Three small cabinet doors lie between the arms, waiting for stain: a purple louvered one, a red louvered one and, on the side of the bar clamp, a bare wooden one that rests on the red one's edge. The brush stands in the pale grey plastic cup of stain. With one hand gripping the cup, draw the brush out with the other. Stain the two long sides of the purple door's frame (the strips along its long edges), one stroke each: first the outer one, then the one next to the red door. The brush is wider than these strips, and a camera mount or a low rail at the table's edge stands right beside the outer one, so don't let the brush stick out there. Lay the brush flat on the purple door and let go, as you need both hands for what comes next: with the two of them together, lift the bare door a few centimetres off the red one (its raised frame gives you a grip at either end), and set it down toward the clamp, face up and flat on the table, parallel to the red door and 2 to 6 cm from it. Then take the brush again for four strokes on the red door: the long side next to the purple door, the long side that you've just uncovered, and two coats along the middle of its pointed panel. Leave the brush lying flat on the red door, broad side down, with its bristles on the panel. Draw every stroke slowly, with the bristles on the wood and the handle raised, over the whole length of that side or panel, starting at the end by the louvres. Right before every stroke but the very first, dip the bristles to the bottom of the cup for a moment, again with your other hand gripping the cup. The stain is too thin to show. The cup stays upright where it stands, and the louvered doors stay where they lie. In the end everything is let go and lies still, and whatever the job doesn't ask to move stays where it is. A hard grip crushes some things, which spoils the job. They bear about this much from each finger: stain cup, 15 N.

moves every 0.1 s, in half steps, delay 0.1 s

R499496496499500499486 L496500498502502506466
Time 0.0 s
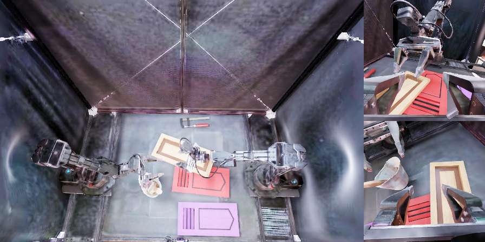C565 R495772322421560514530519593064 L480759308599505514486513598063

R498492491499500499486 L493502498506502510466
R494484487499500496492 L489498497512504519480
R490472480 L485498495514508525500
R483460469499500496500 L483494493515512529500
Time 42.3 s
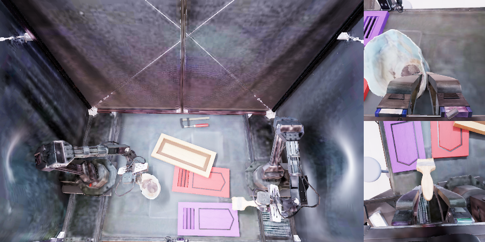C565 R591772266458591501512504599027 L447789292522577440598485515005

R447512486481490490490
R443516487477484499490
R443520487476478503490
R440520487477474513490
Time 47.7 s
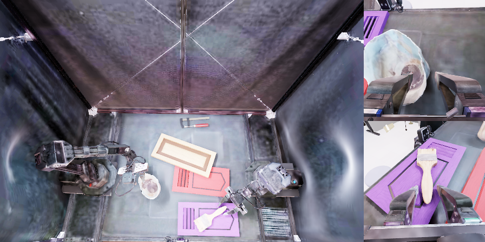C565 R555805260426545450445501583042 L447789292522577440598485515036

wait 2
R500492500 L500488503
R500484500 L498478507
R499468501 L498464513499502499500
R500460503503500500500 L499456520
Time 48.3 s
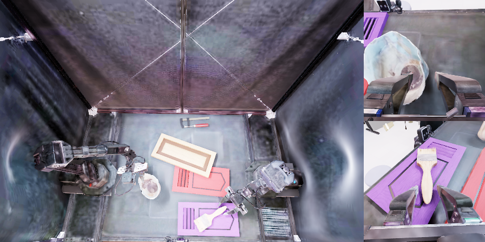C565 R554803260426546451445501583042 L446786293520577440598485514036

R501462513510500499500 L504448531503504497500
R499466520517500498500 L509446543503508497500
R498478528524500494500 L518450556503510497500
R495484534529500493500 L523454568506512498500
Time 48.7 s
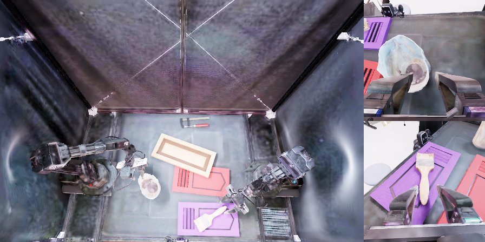C565 R554798262427550454444494583042 L447778298519577439598484511036

R491488538530500492500 L526460571506516498500
R486490542532502488500 L524464569504518499500
R485490546534500484500 L524470569506518500500
R484488549531500481500 L523478571507518502500
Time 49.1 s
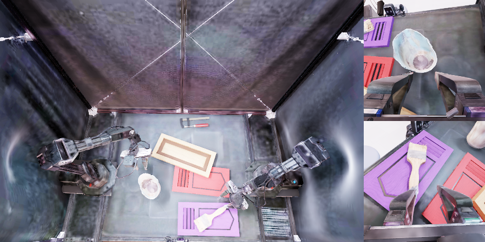C565 R554796271432566467441478578042 L452772311513579440599484499036

R483488556530498476500 L524484572507518502500
R482488558530496473500 L526490574505518503500
R481486565526492469500 L527500575504518504500
R482486570523492466500 L525510577504518504500
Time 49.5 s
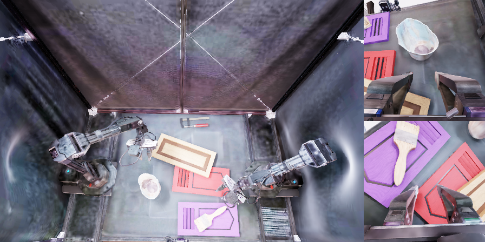C565 R552796282445581480433472569042 L456771323504580440598486488036

R480484571512492465500 L524522575505518506500
R480484571506486465500 L524530575505516506500
R484488549500494476500 L517520552505510503500
R483488550493492480500 L514526549504508502500
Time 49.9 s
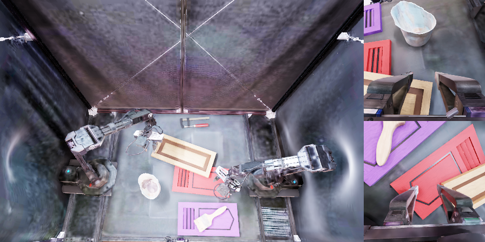C565 R551795294463591484425480563042 L460775333496581442597490479036

R481486554489484478500 L517536555504510504500
R484486549490492482500 L512526543503508503500
R481486551485490489500 L513528545503510503500
R478486554479480492500 L517536552503512503500
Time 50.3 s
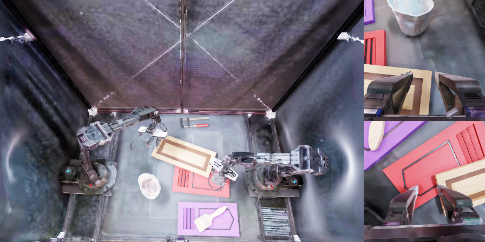C565 R549793304477594476417493555042 L462783341489581443596494473036

R482486549482490492500 L512528543503508503500
R481484551477488499500 L510530542504508502500
R480484550473478503500 L513534545504510502500
R483486547477488504500 L511526536504508502500
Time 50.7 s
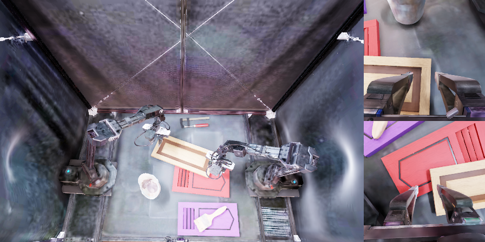C565 R547793312483592464411502546042 L465790347484581443595496468036

R483494542480490507500 L506524524
R482498534481486512500 L505524517501504499500
R484500536481488512500 L505524514
R487496528484494509500 L504514513
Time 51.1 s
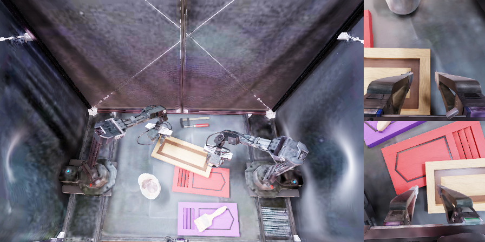C565 R546793321484585450407503536042 L466797351481580443594498465036

R489504512491498505500 L502504511
R490508504 L502500509
R490510501 L502500509
R492510500 L501500507
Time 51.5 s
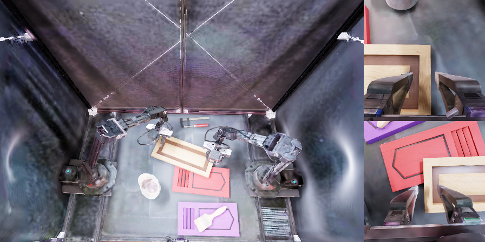C565 R545796323483583448406503535042 L466800351481580444594498465036

R495510497 L500500506
R495510497497500503500 L500498506
R498510494 L498500504
R498506494 L498498504
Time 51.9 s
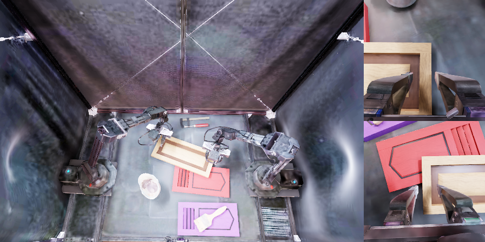C565 R545798323482583447406502535042 L466801351482581444594497465036

R499500496 L498494504
R499498496 L497492503
R497496497 L497492503
R497496497 L497492503
R497496497 L498490504
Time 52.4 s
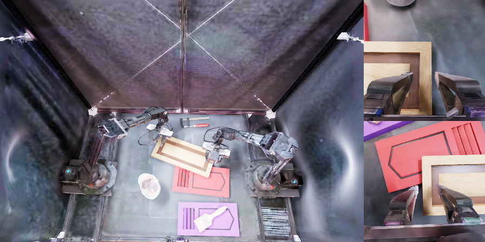C565 R545799323482583447406502535042 L466801351481581444594497465036

R499496499 L498490504
R499496499 L500490503
L501490501
L501494501
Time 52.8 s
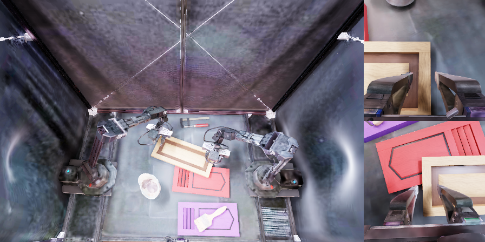C565 R545798322482583446406503535042 L466801352482581445594497465036

hold
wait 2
R499508501 L500508497
R497516500 L500518497
R499524499 L500524497
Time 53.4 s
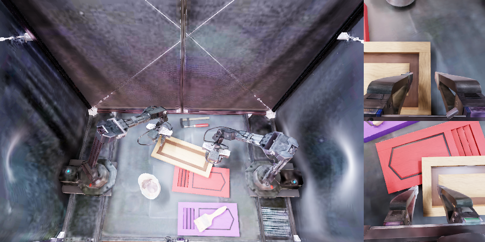C565 R544799322482583447406502535042 L466801352482582445594497465036

R502524496 L500528497
R503522495 L499530496
R503516495 L499526496
R503516495 L499528496
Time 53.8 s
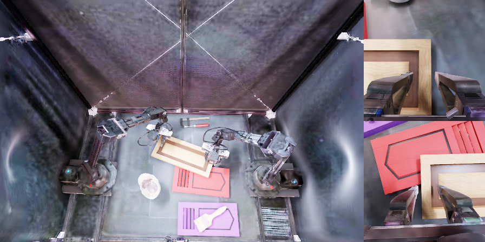C565 R544802322481583447406502535042 L466803352483582446594496465036

R503518495 L499528496
R503520492 L498530494
R505516493 L498526494
R503510495 L498522494
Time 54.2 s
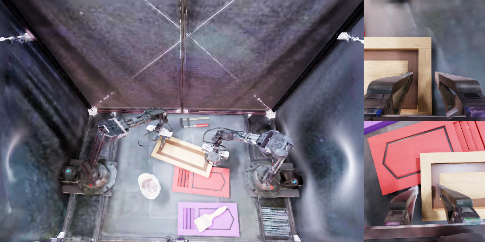C565 R544805322481583447407502536042 L466805352483582446594496465036

R503506495 L500516494
R503504495 L499514496
R503504495 L499514496
R503504495 L499512496
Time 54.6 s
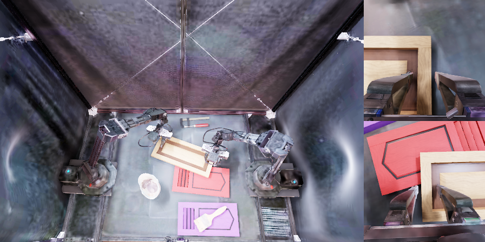C565 R544805322481583447407502536042 L466806352483582445594496465036

R503504495 L500506497
R500502494
R500502497
hold
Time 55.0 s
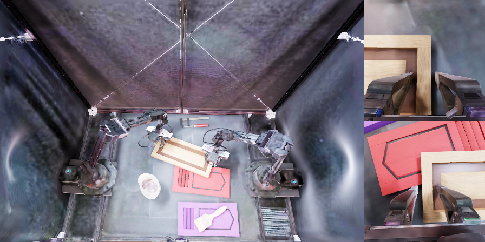C565 R544805322482583447407502536042 L466807351482581445594497465036

hold
hold
R500500500500500500460 L500500500501502501463
R500500500500500500460 L501500499501500501463
R500500500500500500473 L501500499501500501478
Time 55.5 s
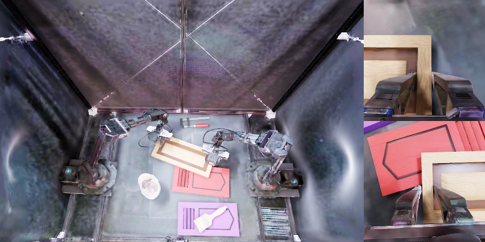C565 R544805322482583447407502535024 L466807351482581445594497465023

R500500500500500500478 L500500500500502500477
R500500500500500500478 L501500499500502500477
R500500500500500500478
R501494499 L501494499
R500488500 L500488500
R500476500 L501476499
R500464500 L500462500
R499454501 L500452503
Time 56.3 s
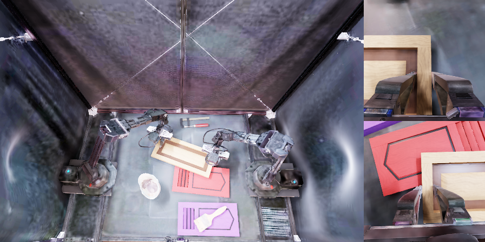C565 R545804321482582446406503535024 L466807351481581444593497464023

R498452504 L500448506
R497460505 L500454506
R497466505 L498460507
R497476505 L498470507
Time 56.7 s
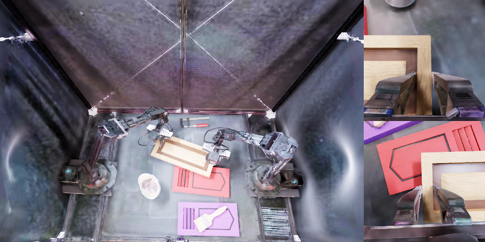C565 R545798321482582446406503535024 L466801350481580444593497464024

R497484505 L497480505
R497488505 L498482504
R497488505 L500484506
R498488504 L500482506
R497488505 L500484506
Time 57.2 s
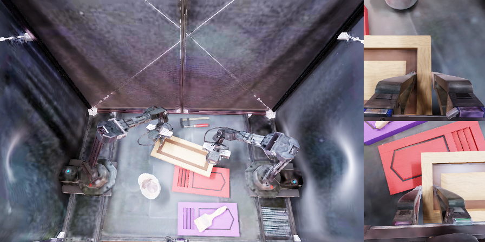C565 R545797321482582446406503535024 L466800350481581444593497464023

R497492505 L500486506
R498494504 L498492504
L500496503
L501498504
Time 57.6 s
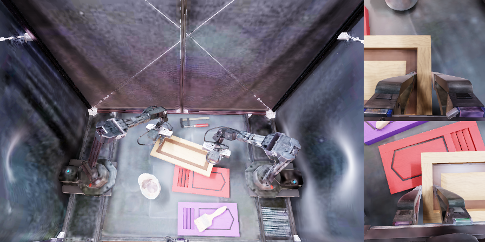C565 R545796321482583446406503535024 L466798351481581445593497464024

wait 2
R501500507500498500490 L501498501501498499490
R501500513500496500490 L501498504
R506504524503492500490 L500498508503492500490
R507506534503490500490 L498500507504488502490
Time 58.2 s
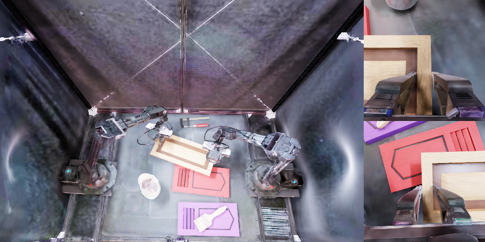C565 R545795323483583447406503534024 L466798352482582445594497465024

R510508547504486502490 L497500508504486502490
R510508553506484500490 L495500510504484502490
R509510559506482500490 L495504510504482502490
R509514561506480500490 L495506510506480500490
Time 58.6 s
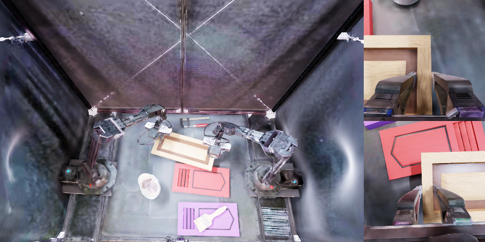C565 R547796331487584448404501527024 L466797354486583447596499472023

R509520561506480500490 L497514508506480500490
R511526560504482499490 L497520508504482502490
R507532553503484500490 L500526508503484500490
R506536543503486500490 L500530506503486500490
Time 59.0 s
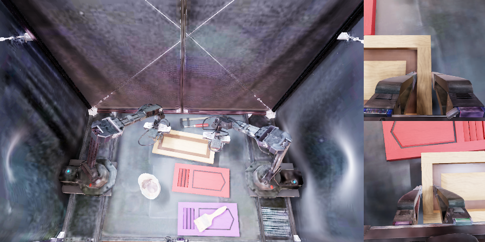C565 R548799343492586450401500516024 L465799357492586449599500484024

R506528527501490499490 L500526500501490501490
R506530516501494499490 L499530496499494501490
R505532512 L499534496499494501490
R505532509500496497490 L499534496
